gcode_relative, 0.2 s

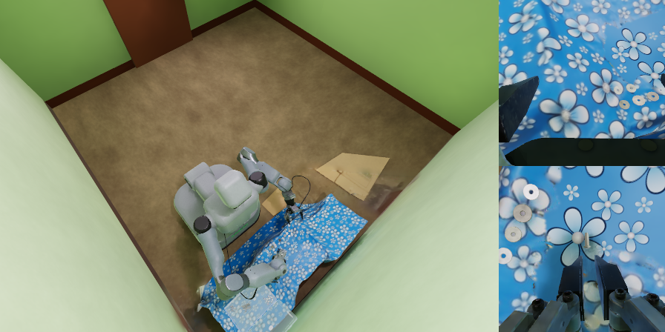R 382 74 39, -14 31 -94, 90 43 0, 12. L 295 320 108, 77 -26 -59, -29 -96 4, 101. Camera 440 -253 1860, -36 31 -88, 66 76 0

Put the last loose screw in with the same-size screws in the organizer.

T1 G91 G1 X0.1 Y3.4 Z-1.4
